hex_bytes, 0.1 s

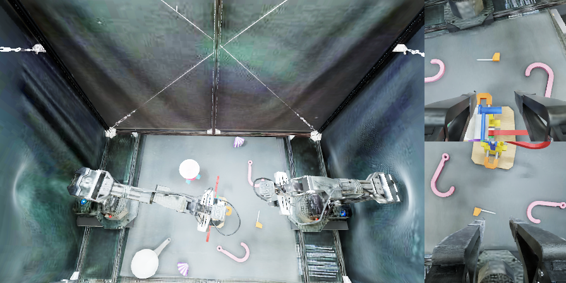R 230 934 206, -42 91 0, 0 0 100, 28. L 55 1002 158, 70 71 -5, -19 11 -98, 44. Camera 1240, 1 90 44, 100 -1 0

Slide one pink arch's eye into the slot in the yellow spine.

8008008008008008008827CA8A28697A479F844471
